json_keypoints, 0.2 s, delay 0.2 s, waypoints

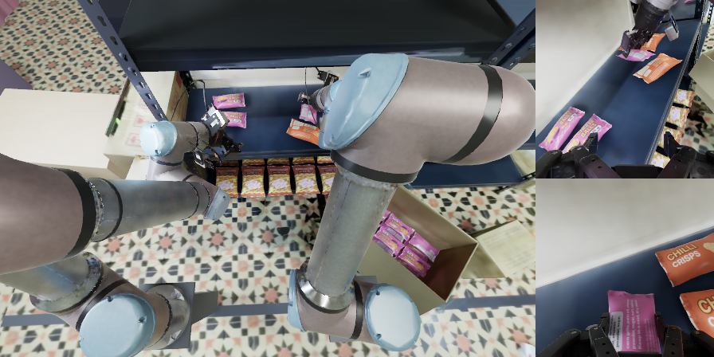R 713 -219 57, 62 11 -78, -18 -95 -27, 61. L 531 70 118, 55 -46 -70, -81 -50 -30, 88. Camera 65 -19 747, 43 -2 -90, -3 -100 1
{"right": {"points": [639.5, -231.8, 150.6, 720.5, -180.6, 67.8, 706.1, -257.3, 46.0]}, "left": {"points": [465.2, 126.1, 202.0, 487.3, 43.4, 102.1, 574.5, 97.4, 134.7]}}

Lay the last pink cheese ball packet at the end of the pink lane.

{"right": {"points": [620.3, -263.0, 173.6, 690.9, -194.6, 101.9, 670.4, -215.6, 73.3]}, "left": {"points": [503.7, 73.2, 214.0, 539.2, -42.0, 161.6, 592.4, 42.4, 121.9]}}
